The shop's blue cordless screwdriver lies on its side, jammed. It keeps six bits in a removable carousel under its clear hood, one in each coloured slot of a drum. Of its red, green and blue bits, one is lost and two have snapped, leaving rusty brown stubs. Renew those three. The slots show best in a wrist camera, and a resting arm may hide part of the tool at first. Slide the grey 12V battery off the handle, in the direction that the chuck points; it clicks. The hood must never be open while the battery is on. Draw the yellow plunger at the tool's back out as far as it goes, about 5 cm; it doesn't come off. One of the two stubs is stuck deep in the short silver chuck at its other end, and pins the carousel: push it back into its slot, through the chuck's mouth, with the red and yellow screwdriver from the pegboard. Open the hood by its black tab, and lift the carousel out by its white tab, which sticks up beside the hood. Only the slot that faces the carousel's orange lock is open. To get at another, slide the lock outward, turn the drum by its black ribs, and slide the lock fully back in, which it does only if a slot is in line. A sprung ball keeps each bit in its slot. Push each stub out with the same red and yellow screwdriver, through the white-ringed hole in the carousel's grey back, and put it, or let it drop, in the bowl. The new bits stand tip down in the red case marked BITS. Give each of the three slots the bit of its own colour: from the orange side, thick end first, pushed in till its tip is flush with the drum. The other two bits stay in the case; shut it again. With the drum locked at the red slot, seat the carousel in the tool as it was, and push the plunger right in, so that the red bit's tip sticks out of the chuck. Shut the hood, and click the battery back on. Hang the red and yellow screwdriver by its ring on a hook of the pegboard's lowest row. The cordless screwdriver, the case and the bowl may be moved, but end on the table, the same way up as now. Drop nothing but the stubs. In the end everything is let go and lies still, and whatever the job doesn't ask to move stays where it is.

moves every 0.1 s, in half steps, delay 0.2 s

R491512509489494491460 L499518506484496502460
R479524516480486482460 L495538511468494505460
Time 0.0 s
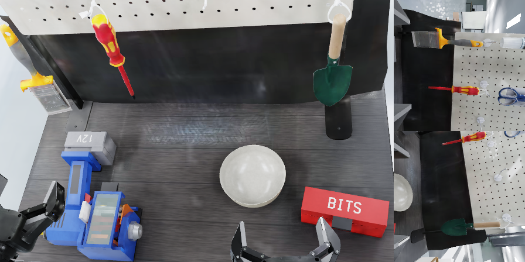C557 R503665315490510599598517508107e516629182 L407654333523501597597492478107e393632197

R476518522480482478460e569502529 L497534510466494505465e463500508
R476520522478484478460e576502539 L497534512466494505485e452502519
R472520523478482478464 L501532514469496507495
R470518523478482480476 L502530516468494505500
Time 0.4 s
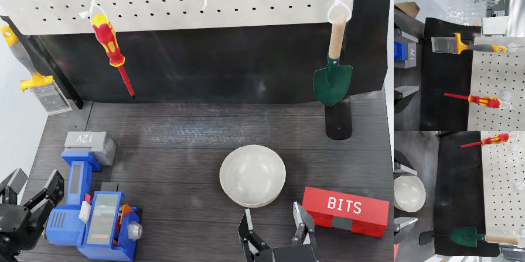C557 R499672318484530594599504516055e523629186 L405664335517528595598490485063e390632200

R474518523480482480490 L500532516466494505500e473508551
R472518525480482480500e532506563 L498530518468492505500e468508559
R472520525478482478500e529504571 L496530519469494507500
R475516527480482478500 L502532518466494505500
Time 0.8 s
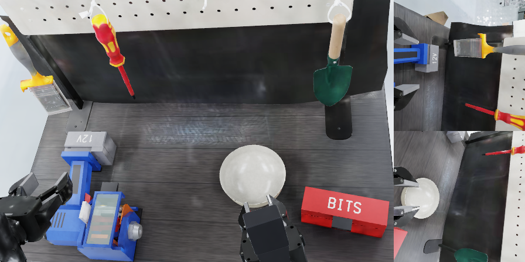C557 R494679322478549584596494528031e530631197 L404673337510552585599492494062e386634209

R473516527480482480500 L498530520466494503500e500506580
R474520525478484480500 L496530520468492503500e496500585
R475520527478484478500 L490532521469492507500
R473520527478482478500 L496534520466494505500
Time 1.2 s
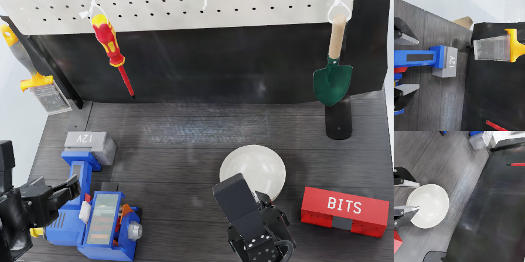C557 R489685325478567571590485542031e533631212 L404682339503573568600495500062e386635223

R482508518489490489500 L500514518482496502500
R486506518491492491500 L500510516486496501500e495490549
R485518512485490487500 L497526506478494502500e493486555
R482510518487490487500 L491522513478496504500
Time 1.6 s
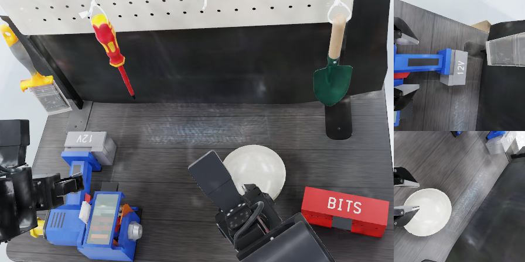C557 R486689328480578560584481551031e531630226 L404688341499584554600498505062e389634237

R487504511493492493500 L499510510488498501500
R489504509495494494500e503488534 L503500508
R493510507491494493500 Le474496505
R497508510491494491500 Le468494503
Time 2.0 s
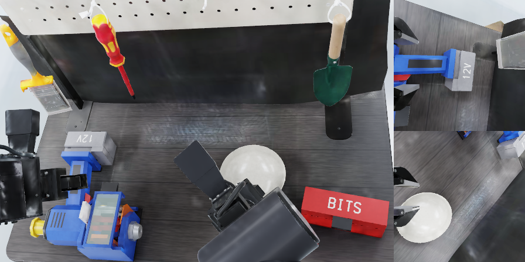C557 R482691330482583553579481557031e529628235 L403691343497589546600500506062e388632244

R491508509493494491500 L492502499
R489508509493494493500
R491506507493494495500
R496502504 Le478496502
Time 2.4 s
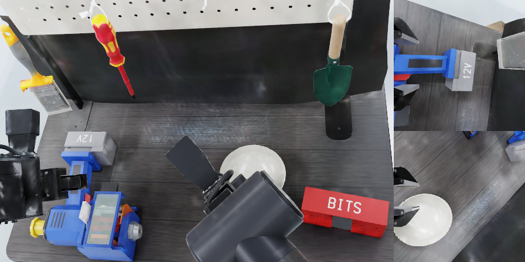C557 R481693332485587547576479562031e529626241 L403691342497589545600500507062e385631245

Le478496502
L494502501
hold
hold
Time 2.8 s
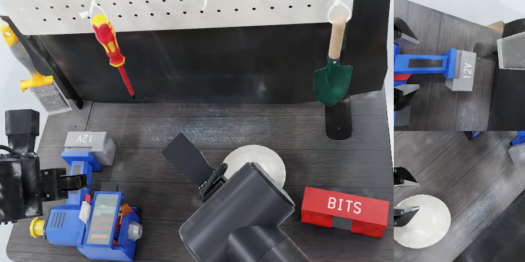C557 R481693332486588546575479563031e527625244 L403691342497589545600500507062e383631246

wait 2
R495526513 L497526514
R490550523 L497552528
R492546517 L496548524498502502500
R495534515 L498540520e489486527
R497526514 L498536520e488486525
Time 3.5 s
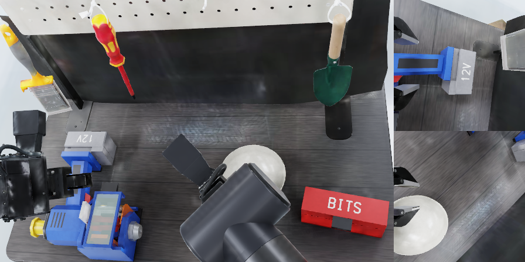C557 R480700335486588546575479563031e524625246 L403698346497589545600500506062e382629249

R497522510 L497532512
R499510506500500500470e499492514 L501514508500502500460
R498502502500500500470e505494510 L500502504500502500460
R507498505502500498482 L498498500500500500460
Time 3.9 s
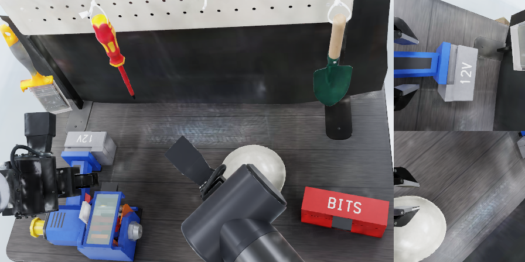C557 R478705337485588545575480563019e522624248 L403704349497589545600500506050e381628253

R504500502500500500495 L500500500500500500464
R502500502500500500495 L500500500500500500464
R502500502500500500495 L500500500500500500464
hold
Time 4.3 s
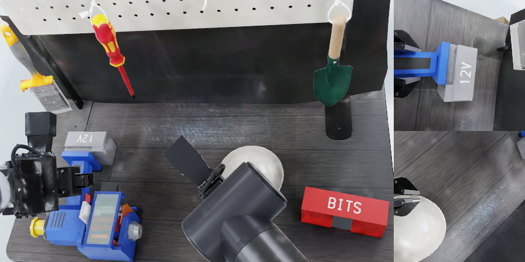C557 R479704338486588545574479564006e523624249 L402704350497589545600500506037e381627253

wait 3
R502488500
R502478500
R498476502
R498480504
R500482504
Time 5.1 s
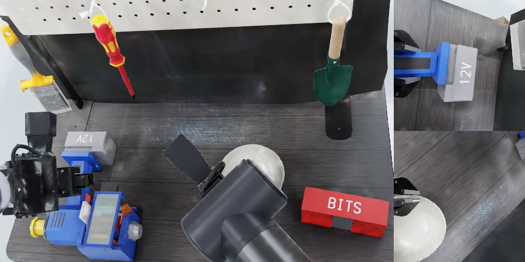C557 R479702337486588545574479564006e523624249 L402704350497589545600500506037e381627253

R502482504 Le484494504
R502482504 Le482494504
R502482504e513492509
R500488504e511492509
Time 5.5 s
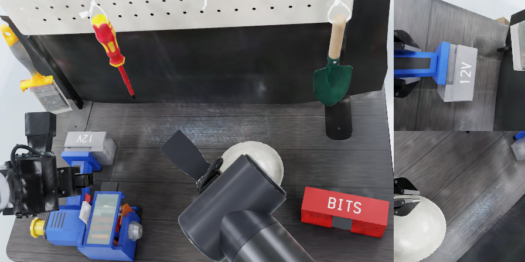C557 R479699337486588545574479564006e524623249 L402704350497589545600500506037e380627253

R505494506
hold
hold
hold
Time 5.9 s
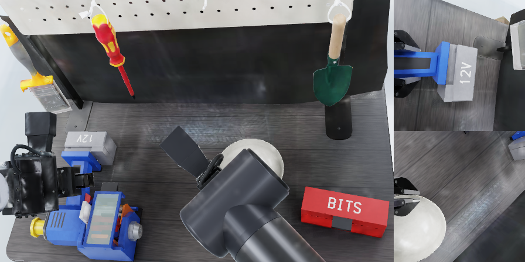C557 R479697338486588545574479564006e526622250 L402704350497589545600500506037e379626254

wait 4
R520494520500508500495 L509500505500508500490
R542488542500516500495 L515500511500516500490
R554484555502520500495 L519498512500520500490
R534488537500512500495 L515498507500512500490
R537492528500514500495 L515498509500512500490
R551492531500520500495 L519498512500518500490
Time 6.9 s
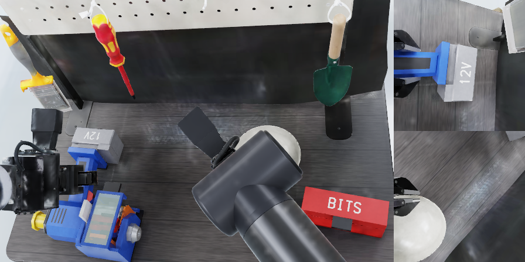C557 R488695346491588547580479556006e525620253 L405704351502589545600501495037e378625257

R564490536500524500495 L523498514500520500490
R539492524500516502495 L515498509500512500490
R500500500500500500495 L500500500500500500490
R500500500500500500495 L500500500500500500490
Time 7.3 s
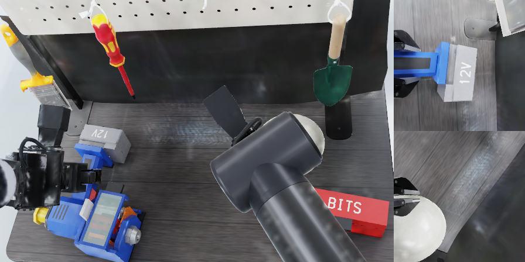C557 R498694351497588548587479544006e525619255 L408704353506589545599500486037e378623259

R506500501
R506498503
hold
hold
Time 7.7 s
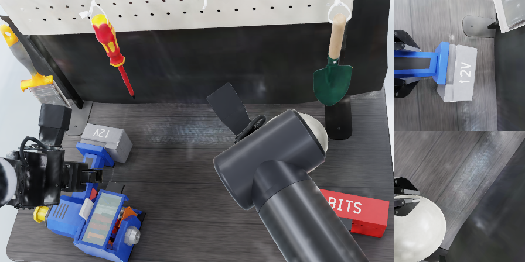C557 R498694351497588548587479545006e525619256 L408704353506589545599501486037e377623260

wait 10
R531500505500512500495 L500496500
R561502510500524500495 L500494500
R563504508498524502495 L500492500
R558512500498524502495 L500490502
R562518502500526500495 L500488504
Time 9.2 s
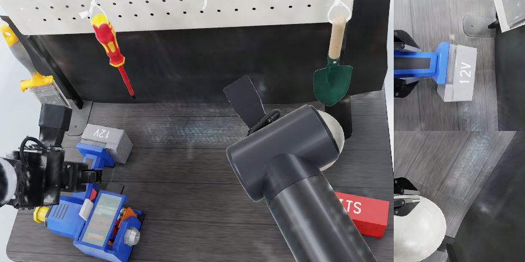C557 R507694353503588548592479533006e525619256 L408704353506589545599501485037e377623260

R562522500500526502495 L501486506
R538514498498516502495e513494505 L501486508
R526522497498510500495e513492507 L501486510
R530524503502508498495 L501486510
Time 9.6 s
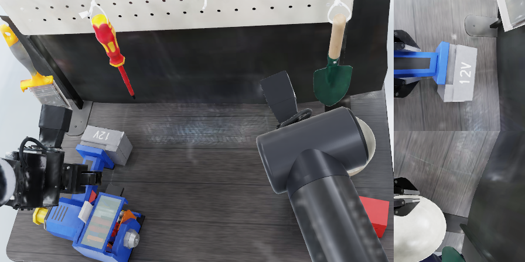C557 R518697353510588546596480518006e525618256 L407704352506590544599501485037e377623259

R526528497500508498495 L501486510
R518522498 L501488510
R506514501 L501490510
R502510502 L501490510
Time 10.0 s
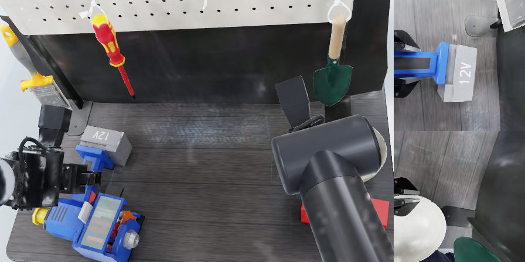C557 R523702353513588546597479513006e525617257 L407703351506590544599501485037e377623259

R498510500 L501490510
R498512500 L501490510
R498506500500500500523e509494505 L501490510
R498502498500500500523e510494503 L503492508
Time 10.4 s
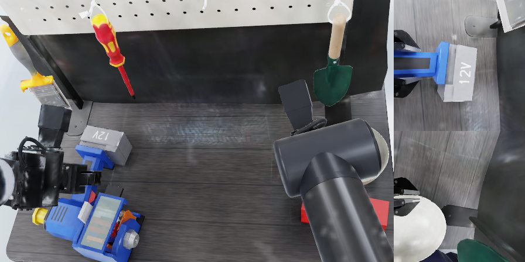C557 R523704354514588546597479512006e525617258 L407703352506590544599501486037e377623259

R506500501500498498518 L503494508
R502502498500500500505 L503494506
L503496506
L502496504
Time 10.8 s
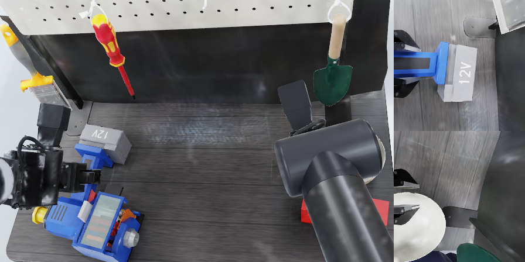C557 R523704354513588546597479512027e526616258 L407703352506589544599501486037e377623259

L502496504
L502496504
L502498504
R500496498 L502498504
R499490494 L500498504
R499488492
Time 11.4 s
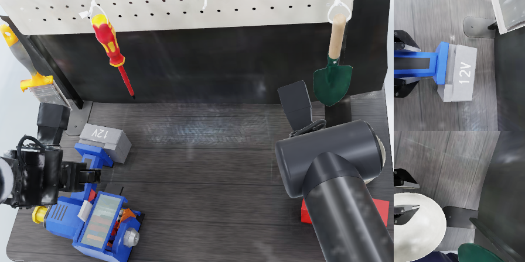C557 R523704353513588546597479512027e526616258 L407702352506589544599501486037e377623259

R499488492
R498494496
hold
hold
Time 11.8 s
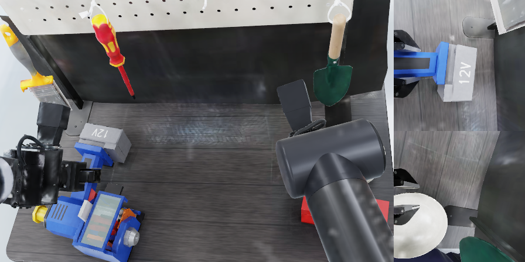C557 R522702352513588546597479512027e528617256 L407702353506589545599501486037e377623259

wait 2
R497474486 L504500502500504500490
R493448473 L509500505500508500490
R493436471 L511500507500510500490
R494458479 L506500503500506502490
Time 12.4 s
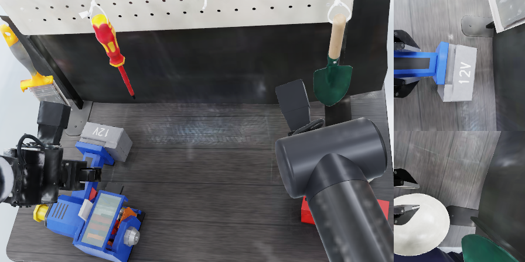C557 R522696349514588545597479512027e529619254 L409702353508589545599500483037e377622260

R497484492 L511500509500512502490
L521502514500522500490
Re513492505 L525500514500526502490
Re515492505 L525500512500526502490
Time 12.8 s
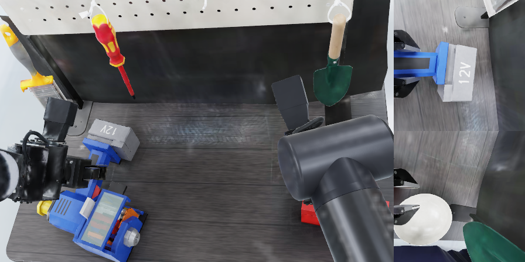C557 R521691347513588546597479512027e532620250 L412702355513589543596499473037e377620263

R504498504 L527502505500526502490
L524502504500524502490
L526502501500524502490
L526502501500526502490
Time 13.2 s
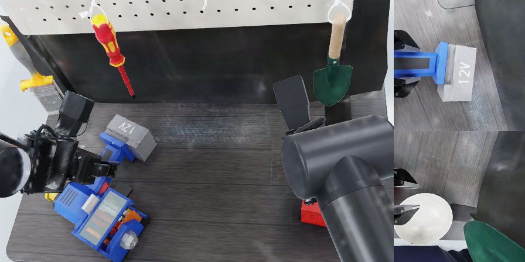C557 R521691347513588546597479512027e533620250 L419702357521589540589499455037e378617268

L526502501500526502490
L526502499500526502490
L526502497500526502490
L528502495500524502490
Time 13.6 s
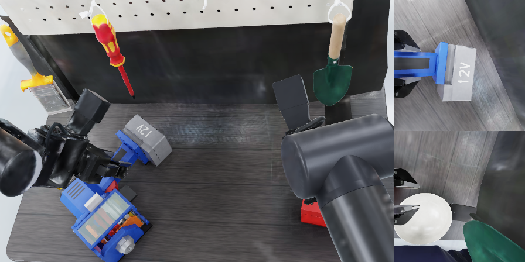C557 R521691347513588546597479512027e534619251 L425702357528589536579499439037e379614272

Re510494503 L529502493500524502490
Re513492505 L531502491500526502490
R510500501 L529502489500526502490
R506500499 L527504487500526502490
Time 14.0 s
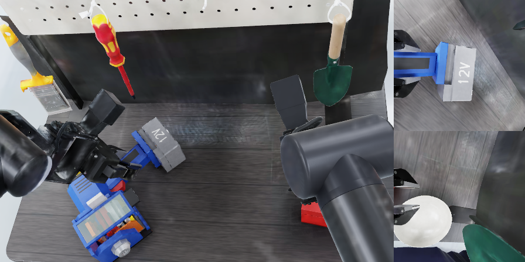C557 R520691347513588546597479512027e534619251 L431702356535589530566500425037e380612274

L527504485500526502490
L526504483500524502490
L526504481500524502490
L528504481500526502490
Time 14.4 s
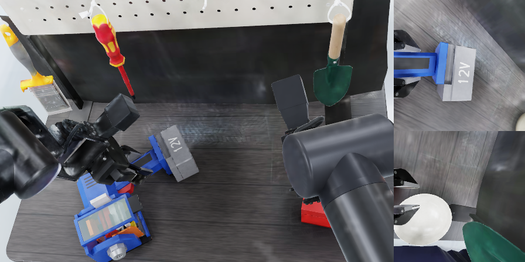C557 R521691347513588546597479512027e535618251 L438702353540589523551500414037e382611276

L526506481500526502490
L524506482500524502490
L522504480500524502490
L522504480500524502490
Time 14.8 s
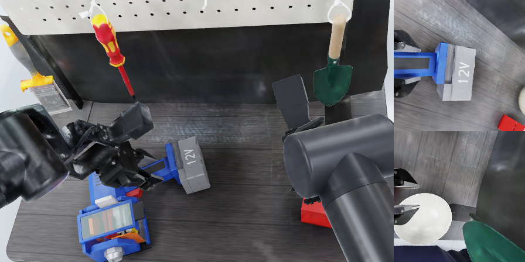C557 R521691347513588546597479512027e535618251 L444702349544589515533500406037e384610277

L520506478500524502490
L520504476500526502490
L518506474500526502490
L516506474500524502490
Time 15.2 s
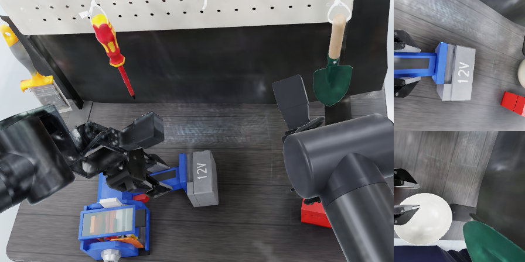C557 R521691347513588546597479512027e535618251 L450701344546589507514500401037e385609278

L516506474500524502490
L517506472500524502490
Re508494503 L517504472500524502490
Re508494503 L517504472500524502490
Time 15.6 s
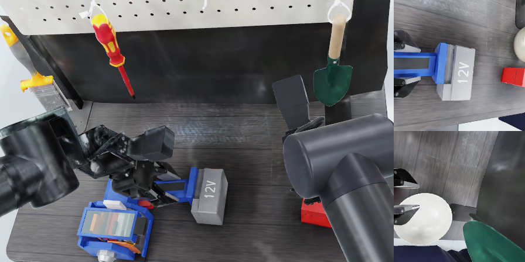C557 R521691347513588546597479512027e535618251 L454702339546589498496500400037e386609279

R504498504 L516504474500524502490
L516504478500520502490
L511504485500514502490
L509504487500512500490
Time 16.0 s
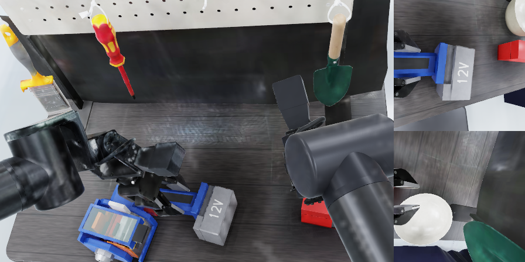C557 R521691347513588546597479512027e536618251 L457702333545589490478500402037e388608280

L509504487500510500490
L509506489500510500490
L509506487500510500490
L505506493
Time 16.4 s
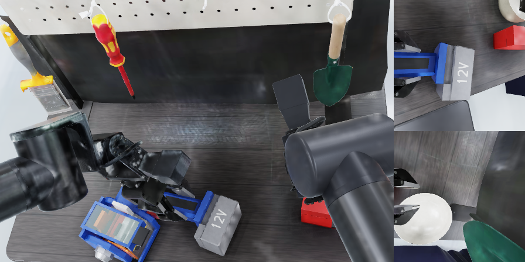C557 R521691347513588546597479512027e536618251 L459702330544589486469500405037e390608280

L502510496
L502514498
L500512498
L498512496
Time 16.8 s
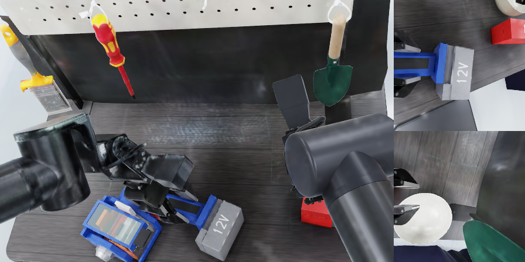C557 R521691347513588546597479512027e536618251 L460702330544589485467500406037e391608280

L495512494
L496512496
L496512496
L495512494
L495512494
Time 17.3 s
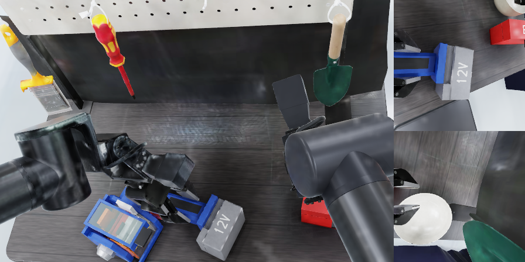C557 R521691347513588546597479512027e536618251 L461702330544588485467500406037e392608280

L495512494
L495512494
L495512494
L495512494
L496510496
L496510496
R471494491498484504535 L498504498500500502520
R442488482499468506535 L500500500500500500520
R436482478499462506523 L500500500500500500516
R436484478497462506506 L496504498
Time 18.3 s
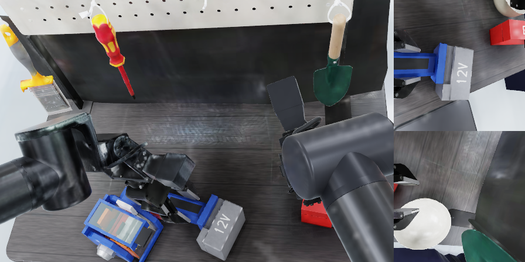C557 R515690345506588546596482523056e538617251 L461702330544588485467501406052e391608280

R446486483498468504500 L488476497
R454490486498472504500 L482448500
R458494486498474504500 L480434506
R461494488500474504500 L482434502
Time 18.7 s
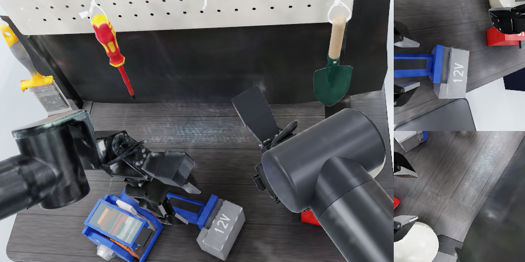C557 R502688341490589544588487546062e542614252 L460696331545588486467501406055e387606281

R456496484498474504500 L484434500
R458498484498476504500 L484434500
R456500486498476504500 L460456498499496506511
R458504484498474504500 L433478497499494508511
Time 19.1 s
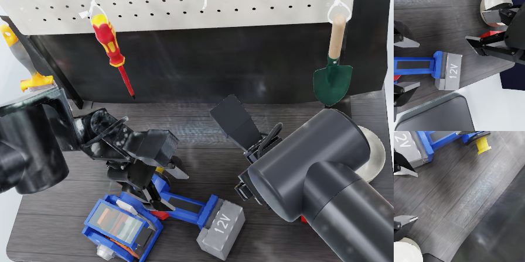C557 R493687338479589541579491561062e544612253 L458681331545588486467502406055e377601282

R458504486498474504500 L423490494499494508507
R460506486498476504500 L425496493501494510500
R458508486498476504500 L423498494501494510500
R458510484498476504500 L421502492499494510500
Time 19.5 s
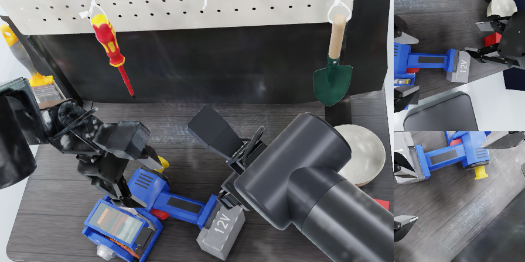C557 R484687335469588535566494575062e544610256 L446676331541591488470501405065e367597280

R456508484498474504500 L417504492499494510500e453496473
R456510484498474504500 L419504492499494510500e455496472
R456510484498476504500 L421506490499492510500
R458512484498476504500 L419504490499492510500
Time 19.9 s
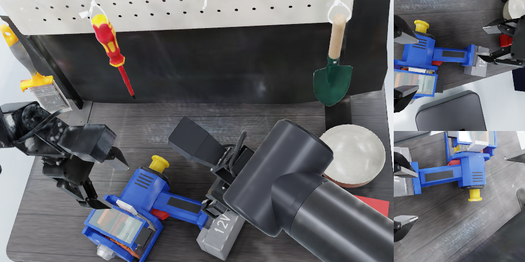C557 R474689333460587528551497586062e542609258 L431675330536593491473501404065e357594276

R458510484498476504500 L419504490499492510500
R462510486496478504500 L425504491499494510500
R475506490498486502500 L449506491499496506500
R494502497 L457506490499496506500
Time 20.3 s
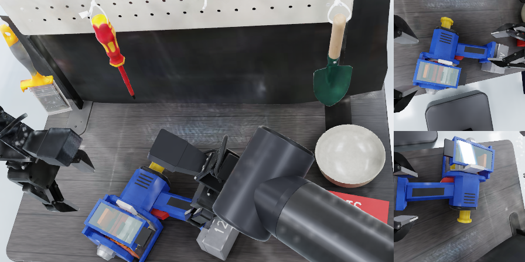C557 R465691329452586518536500593062e540608260 L416674330531595494477501403065e349591272

L457506490499496506500
L457508492499496506500
L465508491499496506500
L471508491
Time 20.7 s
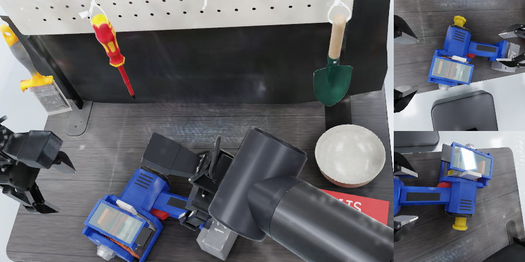C557 R464692329452586518534499594062e538608261 L409673330529596495479502402065e346589269

L473508493
L475510492
L475510492496498504500
L473510493496496504500
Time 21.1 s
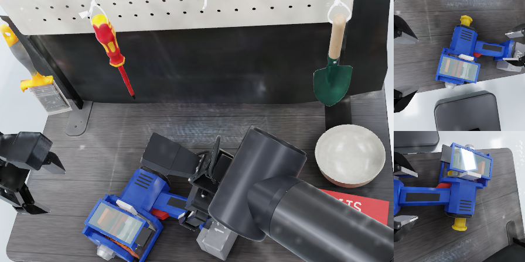C557 R464691329452586518534499594062e538608261 L406673329528596496479502402065e344588268

L475508492498496504500
L481508494
L489508493
L489510493
